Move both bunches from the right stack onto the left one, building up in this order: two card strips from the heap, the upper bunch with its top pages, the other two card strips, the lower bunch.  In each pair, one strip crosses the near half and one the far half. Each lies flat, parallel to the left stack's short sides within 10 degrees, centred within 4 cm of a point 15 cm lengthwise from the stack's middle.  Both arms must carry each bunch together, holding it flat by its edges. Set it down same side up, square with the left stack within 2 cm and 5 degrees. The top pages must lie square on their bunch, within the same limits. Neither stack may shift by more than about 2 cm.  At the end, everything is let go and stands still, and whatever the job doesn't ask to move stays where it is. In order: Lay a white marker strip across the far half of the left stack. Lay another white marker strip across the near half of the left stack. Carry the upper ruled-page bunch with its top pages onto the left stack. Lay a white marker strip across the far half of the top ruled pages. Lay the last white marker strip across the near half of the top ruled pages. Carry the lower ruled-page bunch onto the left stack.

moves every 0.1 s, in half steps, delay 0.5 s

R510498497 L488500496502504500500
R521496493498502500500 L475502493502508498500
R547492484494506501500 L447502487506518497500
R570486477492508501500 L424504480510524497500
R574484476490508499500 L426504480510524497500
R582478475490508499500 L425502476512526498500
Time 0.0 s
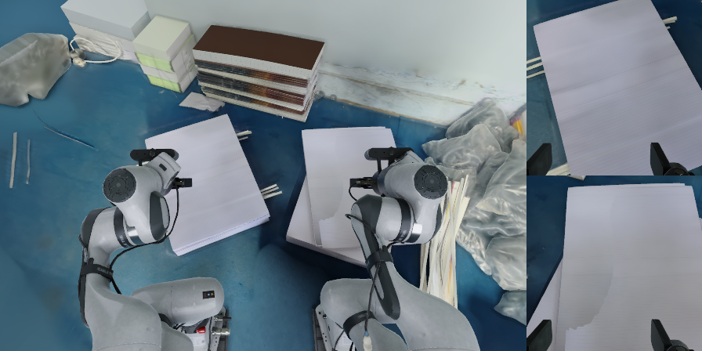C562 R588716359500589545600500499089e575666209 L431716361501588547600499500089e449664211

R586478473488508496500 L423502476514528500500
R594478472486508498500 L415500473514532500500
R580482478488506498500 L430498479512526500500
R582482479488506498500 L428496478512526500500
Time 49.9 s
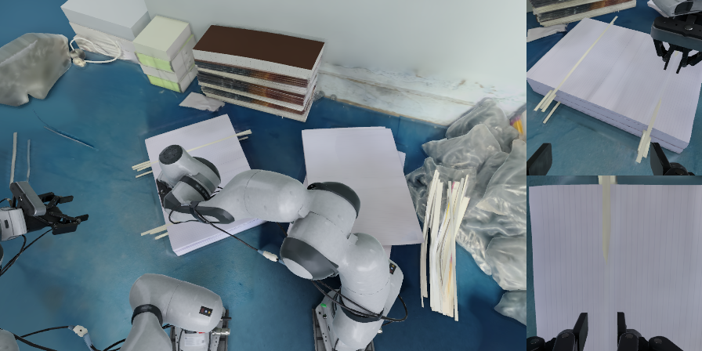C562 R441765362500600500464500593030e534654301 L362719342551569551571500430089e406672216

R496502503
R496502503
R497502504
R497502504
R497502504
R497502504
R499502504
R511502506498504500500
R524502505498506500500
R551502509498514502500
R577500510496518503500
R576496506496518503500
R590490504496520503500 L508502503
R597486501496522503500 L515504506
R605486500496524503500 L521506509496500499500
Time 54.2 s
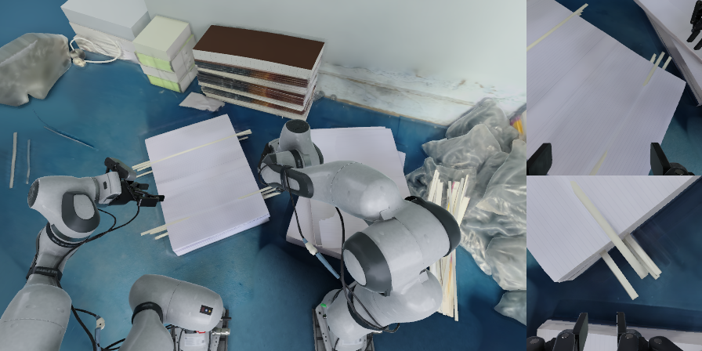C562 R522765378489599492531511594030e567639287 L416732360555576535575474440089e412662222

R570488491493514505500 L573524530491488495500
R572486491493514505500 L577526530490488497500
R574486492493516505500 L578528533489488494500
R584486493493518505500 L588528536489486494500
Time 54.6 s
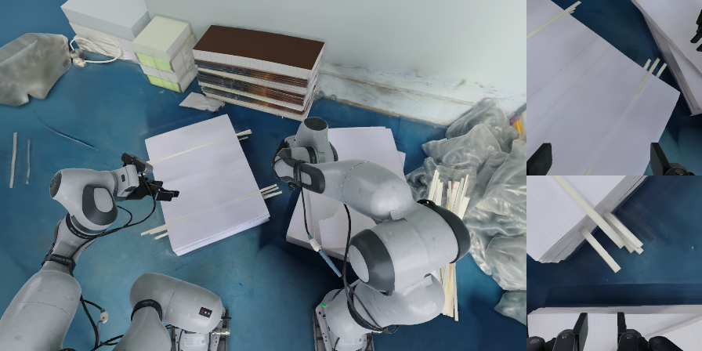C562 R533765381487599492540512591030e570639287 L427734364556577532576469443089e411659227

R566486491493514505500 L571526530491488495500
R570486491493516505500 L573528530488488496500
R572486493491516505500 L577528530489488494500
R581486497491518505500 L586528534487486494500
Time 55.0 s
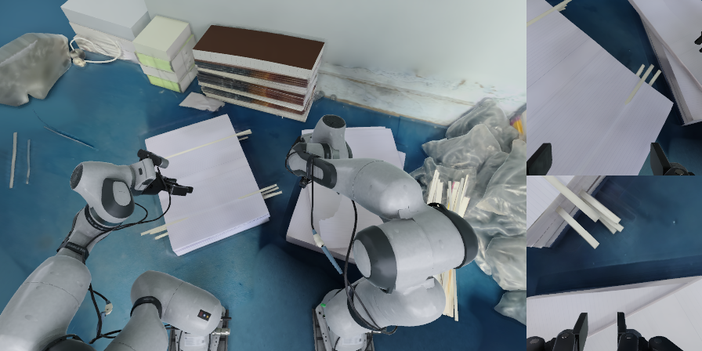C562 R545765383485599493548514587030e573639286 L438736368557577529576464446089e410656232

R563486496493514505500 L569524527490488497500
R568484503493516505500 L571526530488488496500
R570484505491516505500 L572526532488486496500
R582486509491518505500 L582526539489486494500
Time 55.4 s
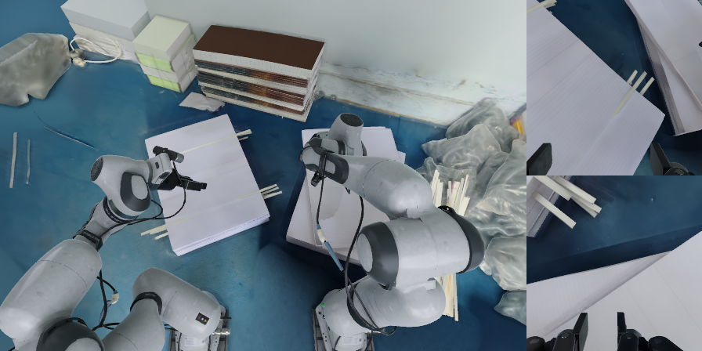C562 R556765384484598493556515581030e575639286 L449739372558577526577459450089e409652240

R566488507491514505500 L564522533490488497500
R569492509491514505500 L566524535488488498500
R573496512491516505500 L567524539488486498500
R585496515489518505500 L577526543486486496500
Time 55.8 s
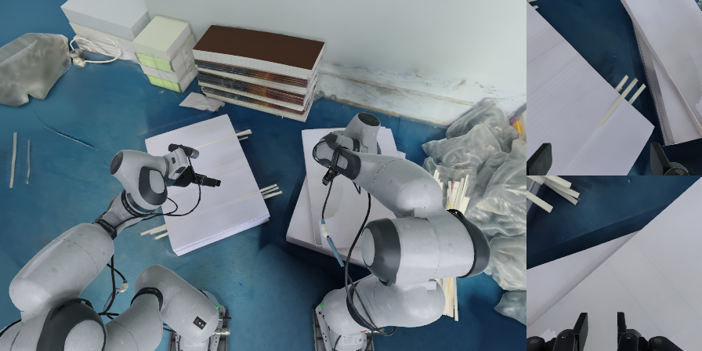C562 R569765385481598493564517575030e577639286 L462742375560577522576454455089e409648250

R567496513489514505500 L558524536490488499500
R571496513489514505500 L559528538488488498500
R575496516491516505500 L561528540488486498500
R584496517491518505500 L573528544486484496500
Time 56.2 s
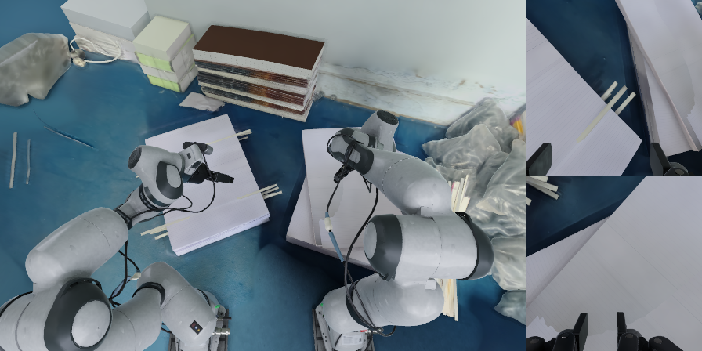C562 R580763386479598494571519568030e578639287 L473744378561577520576450459089e411645259

R569496513491514505500 L556526536490486499500
R571496512489514505500 L557528538490486499500
R575496514489516505500 L561528540490486499500
R584496517489518505500 L571530544488486498500
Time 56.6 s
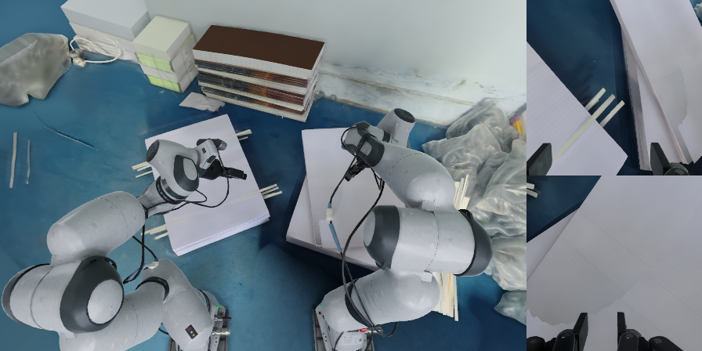C562 R590763388477597494576521562030e579640290 L483746382562577516576447463089e415643268

R567498515491512505500 L551528539492488501500
R571498515491514505500 L553532539492490501500
R573498516491516505500 L557532540490490501500
R584498517491518507500 L567532541488492498500
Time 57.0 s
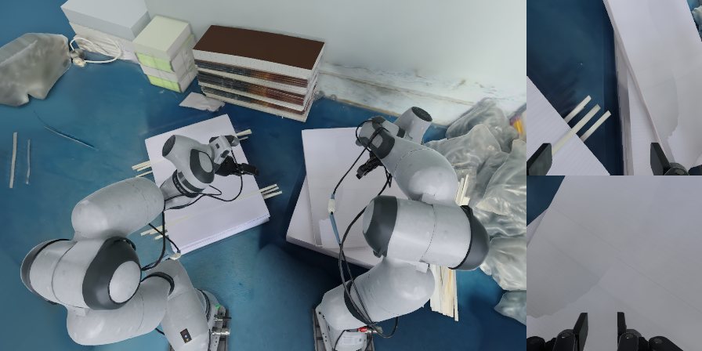C562 R603763390475597495582524553030e580641295 L496749385564576513575442469089e423640279

R567498515491514507500 L550528535492494499500
R571502515491514507500 L551534539492494501500
R574506518491516507500 L555538540490492499500
R582508519491518507500 L565540543488492498500
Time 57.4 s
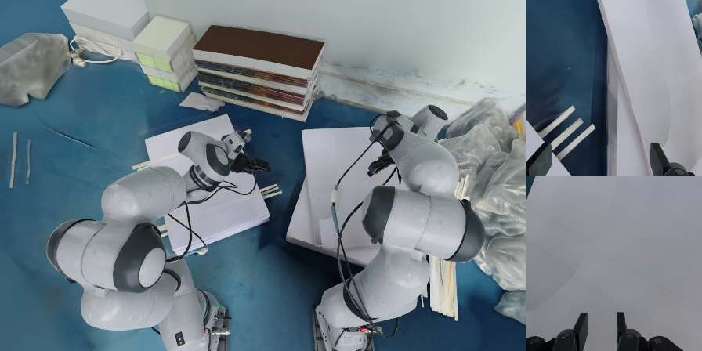C562 R614763392474597496586525544030e581643301 L507751390565575512575439476089e435639286

R565506515491512507500 L546538536492494501500
R567518515491512507500 L547548539494494501487
R566526517491516507500 L552554537490492499487
R574534518491518507500 L559560540488490496491
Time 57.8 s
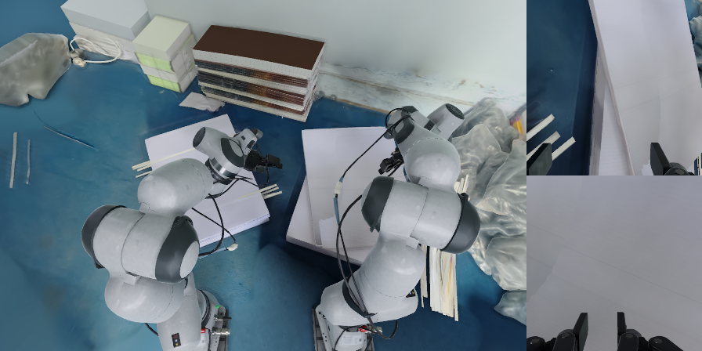C562 R624762394473596497589527537030e582646306 L516753392566574509574436480089e448640290

R557528514491514507500 L538552535490490499500
R557538514491514507493 L535558537490490499485
R558546516491516507493 L537562537488488498484
R560550518491518509495 L543564540486488496485
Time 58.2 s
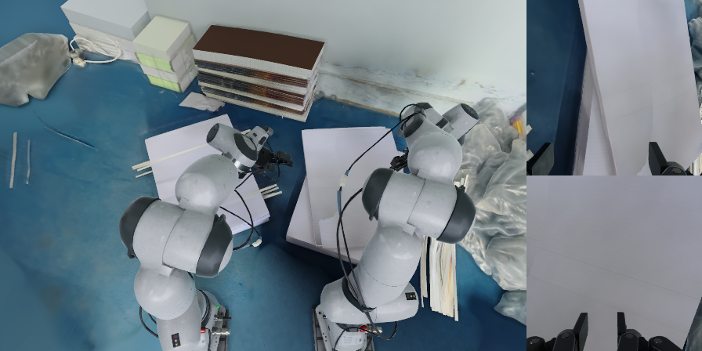C562 R636764396471596498592528527030e585650314 L528757396568573506573434485076e465644295

R550544515491516509500 L533556537486488496500
R545542514491514509500 L528554534486488498489
R536536515493514509500 L522548533488488498489
R528530516493512509500 L518540531490488497492
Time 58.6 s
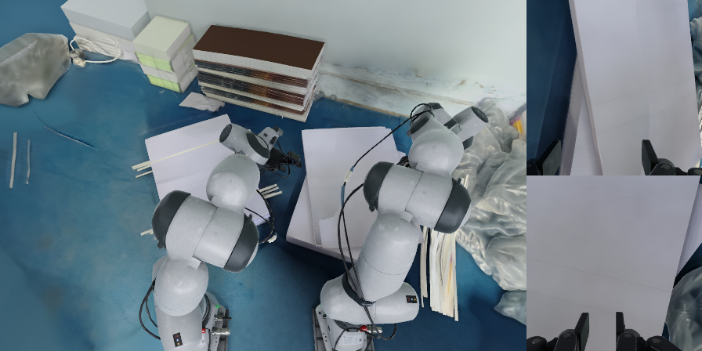C562 R646769398471596499594529518023e589656320 L537763399569573504573432488065e476649299

R524526515495512509500 L514534528490488497500
R519522513495510507500 L509530525490488497500
R513518512495510507500 L503526525492488497500
R509514509495508509500 L501522522492488497495
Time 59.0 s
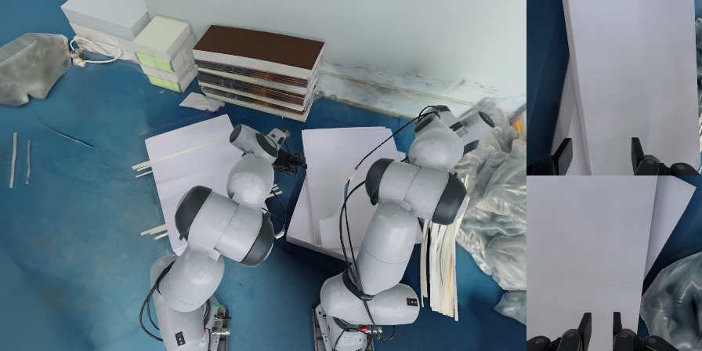C562 R654775398470595500595530512023e592661326 L544770401569572501572431492053e483655303

R505512509495508509500 L499520520492488497495
R507512509495508509500 L499520520492488497500
R507514509495508509500 L497520520493488495500
R503512508497506510500 L493516519492490497500
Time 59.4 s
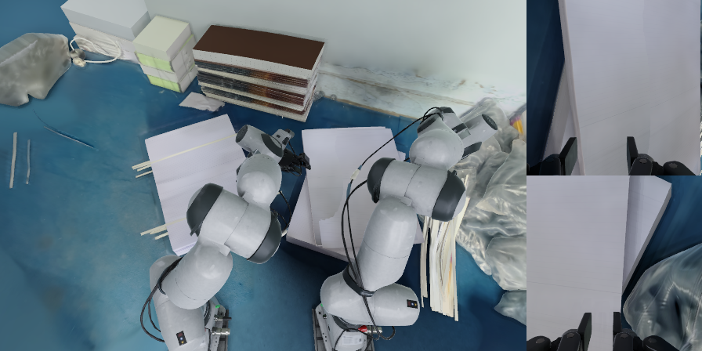C562 R659780399470595500595530507023e595666329 L549774403569572500572431495049e488659306

R497508506497506508500 L490514517494490497500
R493504505497504508500 L486510516494490497500
R491502505497504508500 L484508514496490497500
R491500505497504508500 L484506514496490497500
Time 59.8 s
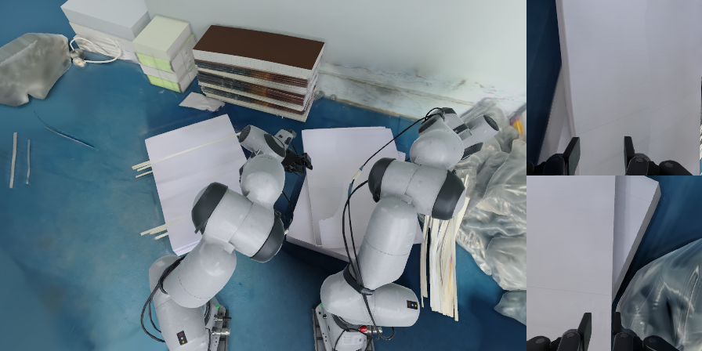C562 R661781400469595500595531504023e597668331 L551776404570572500572430496044e489661307

R491500505497504508500 L484506512496490497500
R494502503497502508500 L485506510496492497500
L487506506498494500500
L494504501
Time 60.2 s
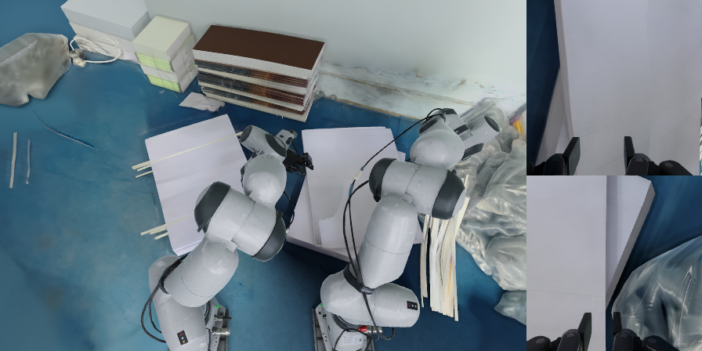C562 R662782400469595500595531503023e598669331 L552777405570571499571430497044e490662308

hold
hold
hold
hold
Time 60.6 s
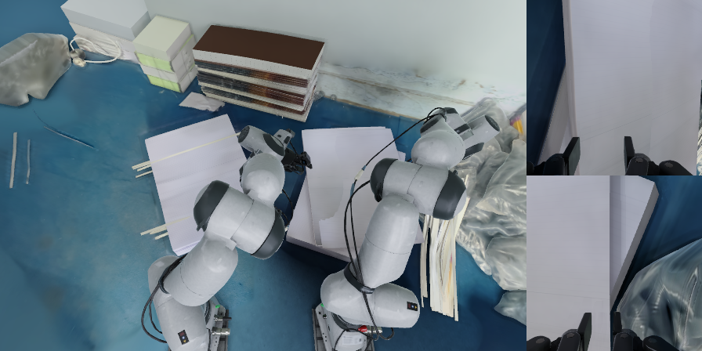C562 R661782401466594500594534502023e599670331 L550778407571571501571429500044e490663309

hold
hold
hold
hold
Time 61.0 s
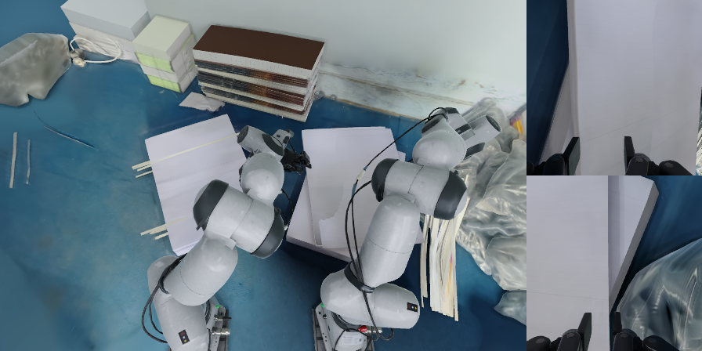C562 R661782401465594499594535502023e600671332 L550778407571570500570429501044e489663309

hold
hold
L498496498
L498496500
L498496500
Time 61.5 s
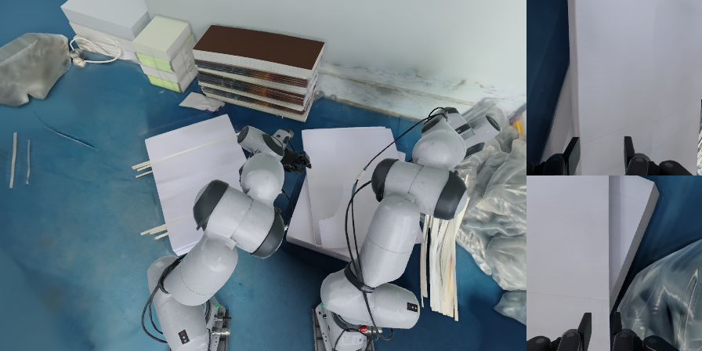C562 R661782401465594499594535502023e600671332 L550778407571571501571429501044e489663309

L498496500
L498496500
L498496500
L498496498
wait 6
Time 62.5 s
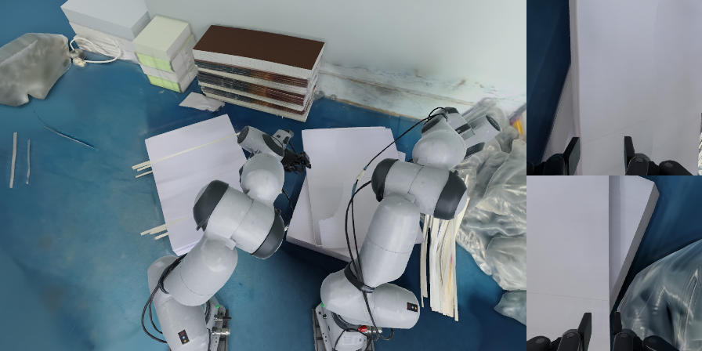C562 R661782401465594499594535502023e600671332 L550778407571571501571429501044e489662309

R498502498 L502504500
R496506497 L502508500
R492516499 L504518501
R488524498 L508528503
R488530500 L510538503
R487536504 L513548506
R491536507 L513554508
R495536509 L511556511
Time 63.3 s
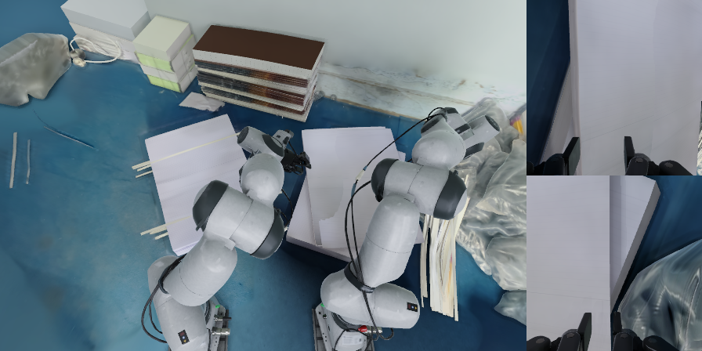C562 R661783401465594499594535502023e599671332 L550778406571571501571429501044e489662309

R498530512504502497500 L508546517
R502528514504502497500 L507540521
R502528514506502497500 L507534523
R504526517506502497500 L509532523
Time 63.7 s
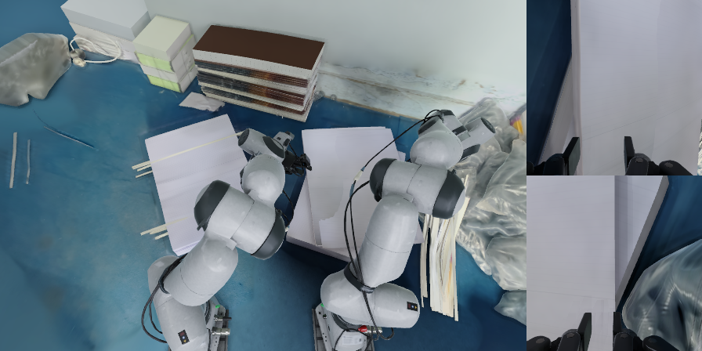C562 R658786399465593497593536501023e598671332 L551781405571571501571429503044e490663309

R502528514 L509534523
R502528514 L511536524
R504528515504500499500 L511534524
R504526515 L511532524
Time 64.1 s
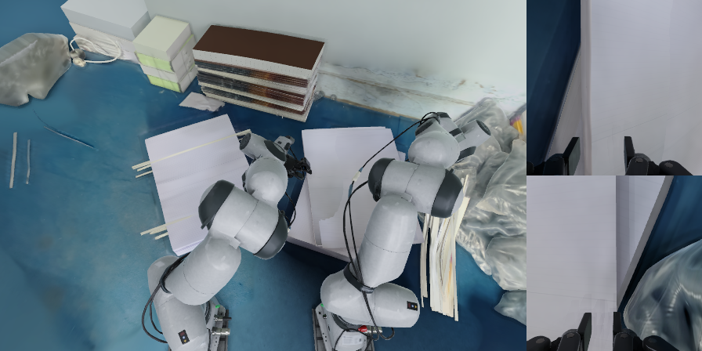C562 R657788399465594497594535501023e598671333 L551785404570571500571430503044e492665310

R504524515 L509530523
R506522517 L509526523
R508518517 L507522523
R508516519506500499500 L507520523
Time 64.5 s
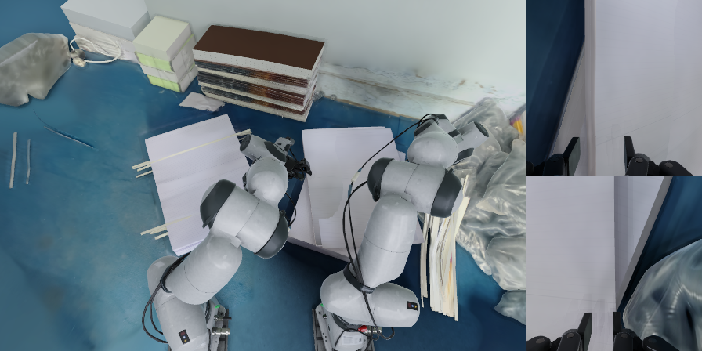C562 R657790398466594497594534500023e597671333 L552787404570571500571430503044e492666311

R508516519506500499500 L507518523
R508516519506500499500 L507518521
R508516517 L504514515
R507516511 L503510508
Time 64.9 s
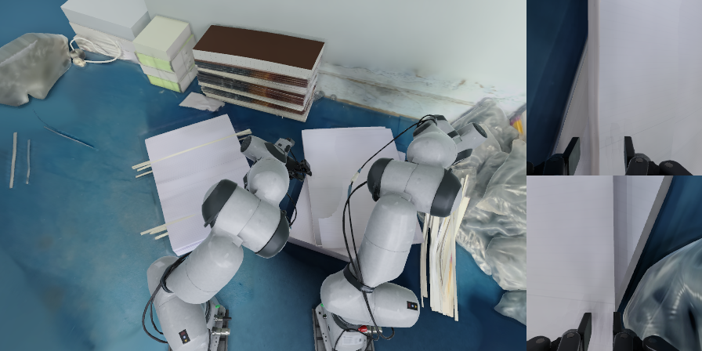C562 R656791398465594496594535500023e597672333 L552789404570571500571430503044e493668311

R507514509 L502502502
R507514507
R507514507 L501494496
R507514507 L499494496
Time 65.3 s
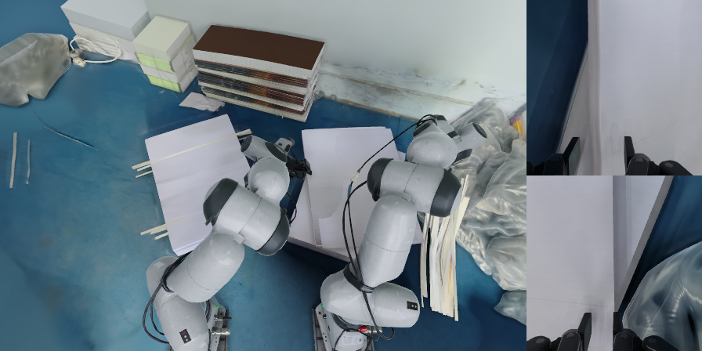C562 R656791399466594498594534501023e597672333 L553791406571571501571429501044e493669313

R507514507 L499496496
R507514507 L499496496
R503514506 L499496496
R501514508 L499496496
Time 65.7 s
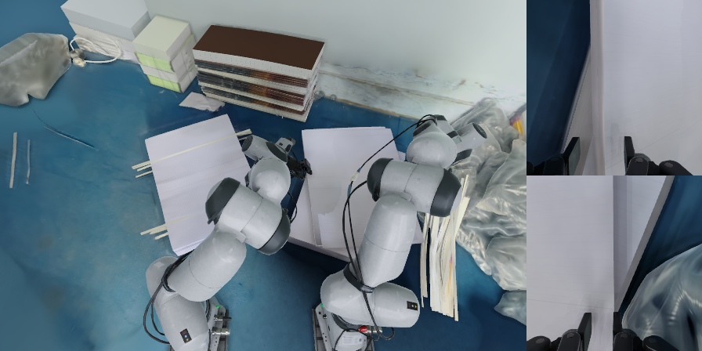C562 R656792400466594498594534501023e597672333 L553792407570571501571430501044e494670314

R493514507 L499496496
R487514506500500500500 L499496496
R477514507 L499496496
R467514506 L499496496
R459514505 L499496496
R449514503 L499496496
R445514501500500502500 L499498496
R442514496 L499498496
R443514492497502506500 L499500496
R445514491497502508500
R445514489497504508500
R443514488497504508500
R437514490497502510500
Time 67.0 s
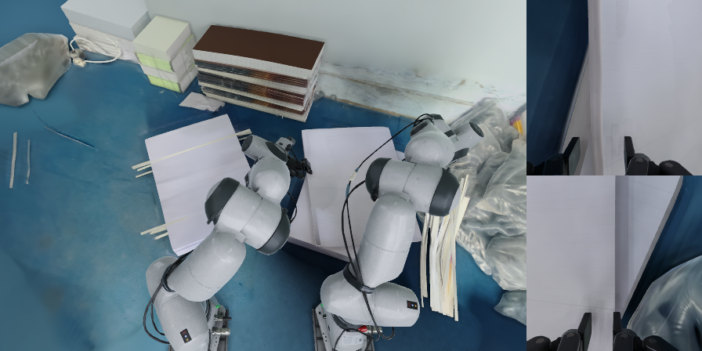C562 R654791401467594499594533503023e596671333 L553791407571571501571429501044e494670314

R431514489495502509500
R429514490494502511500
R421514489494502511500
R417514489494502511500
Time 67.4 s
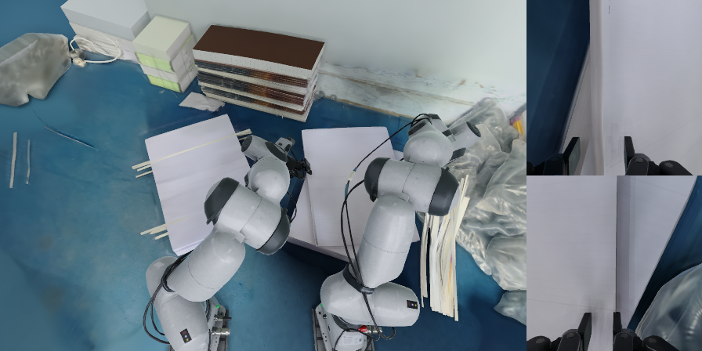C562 R651792401465594499594535503023e595670333 L553791407571571501571429501044e494670314

R413514486494502511500
R407514486494502511500
R401514487494502511500
R395514486492502513500
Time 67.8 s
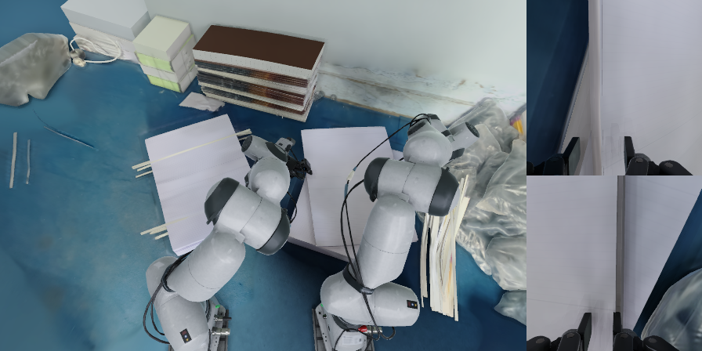C562 R650792402465594499594535503023e595670333 L553791406571571501571429501044e494670313

R395514484492502513500
R416514483493502509500
R500500500500500500500
hold
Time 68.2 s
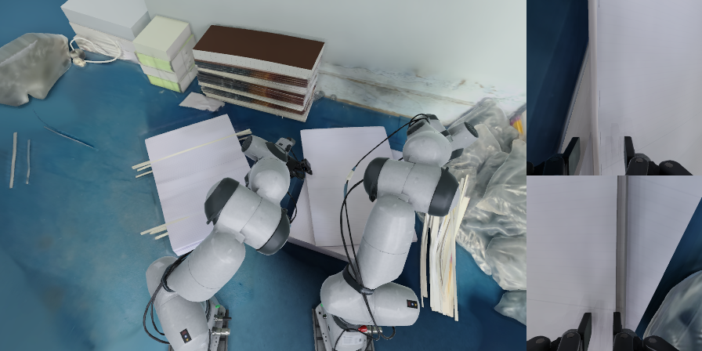C562 R649791402465594500594535503023e594669332 L553791406571571501571429501044e494670313

hold
hold
R497504492498502500500
R496508481496504497500
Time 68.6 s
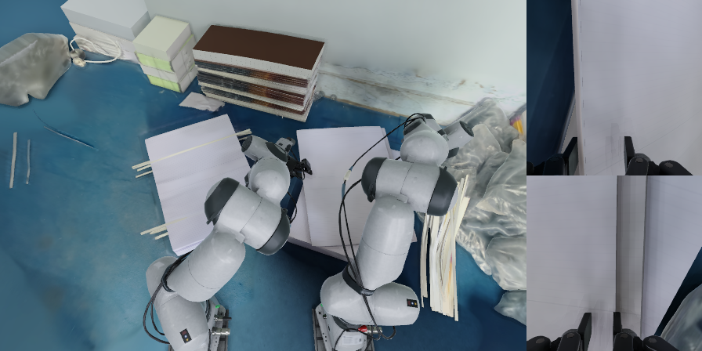C562 R645791403465594500594535504023e593668332 L553791407571571501571429501044e494670313

R490512481496504499500
R485516480496504499500
R481516479494504501500
R479516479494504501500
R475516478494504503500
R468516480494504503500
R462516479493504505500
R454516480493502507500
R446516479493502509500
R436514479492502511500
R430514479492502511500
R424514480492502511500
R430514479492502511500
R438514480493502509500
R452514480493502505500
R462512479496504503500
R468512480496504503500
R474510480496504501500
R479510479496504501500
R485510480
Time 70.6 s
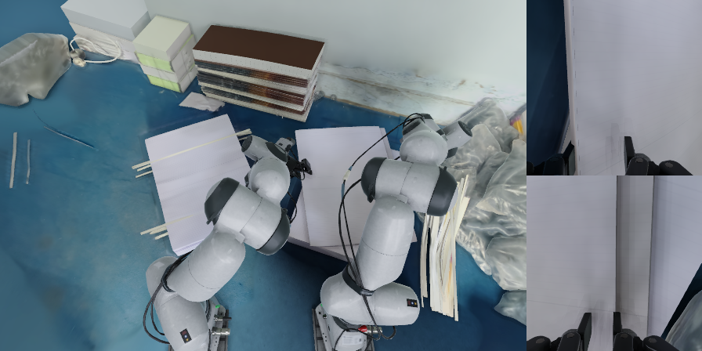C562 R644791403464593500593536504023e592668332 L553791407571571501571429501044e494670313

R490508481496504499500
R490508481
R490508481
R490508481
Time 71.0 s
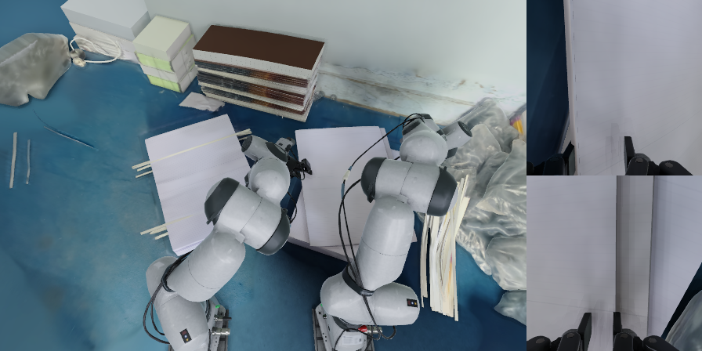C562 R644791403465594500593535504023e592667332 L553791407571571501571429501044e494670313

R490508481
R490508481
R490508481
R490508481
R490508481
R492506483 L502502502
R496502485 L503502504
R502494488 L505504507
R507488493 L507504511
R514484488497504504511 L506500513502500498492
R520480483497502510511 L506496515502498498492
R524480469496502518519 L504492517502498498460
R526482457495500526510 L502486516502498498463
R524484455496498530519 L502480516502500498465
R524484457498498532511 L502474516502500498465
R517488464498496528516 L502466516502500498465
R512490471499496526507 L502458516
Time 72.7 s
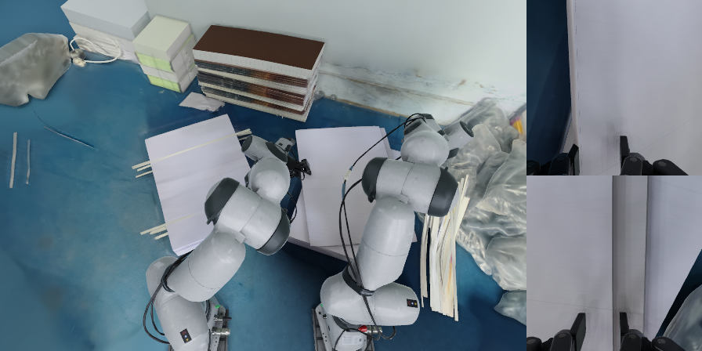C562 R646791401463593500593537502036e594668331 L553791407570571501571430501035e494670314

R504494484499496520507 L508454513
R497498494500496514500 L515452512503498496490
R492502499499496510500 L527456510
R490504501499496508500 L539462507501498496490
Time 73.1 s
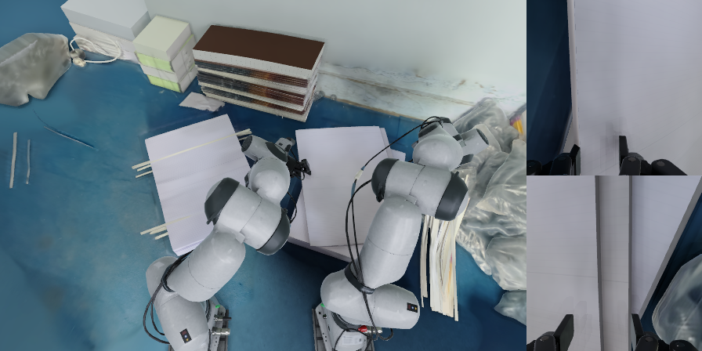C562 R650790394452588499588548501057e600670331 L553791407570571501571430501035e494670313

R490502501499498508500 L552468507
R492502499499498506500 L560472506
R496496499499498506500 L554476505
R498494500 L550480507
